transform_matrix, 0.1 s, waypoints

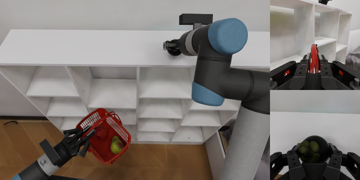R 632 -142 518, 67 18 -73, 14 -98 -11, 54. L 378 190 302, 71 -70 -6, -70 -71 0, 15. Camera 142 3 971, 55 1 -84, 1 -100 0
right matrix: 0.732 0.144 0.665 0.632 0.033 -0.984 0.177 -0.142 0.680 -0.108 -0.725 0.518; gripper: 0.054
left matrix: 0.045 -0.705 0.708 0.378 -0.039 -0.709 -0.704 0.190 0.998 0.004 -0.059 0.302; gripper: 0.015

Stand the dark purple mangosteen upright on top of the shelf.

right matrix: 0.737 0.140 0.661 0.636 0.030 -0.984 0.175 -0.144 0.675 -0.109 -0.729 0.514; gripper: 0.079
left matrix: 0.046 -0.706 0.707 0.378 -0.038 -0.708 -0.705 0.189 0.998 0.005 -0.059 0.302; gripper: 0.000
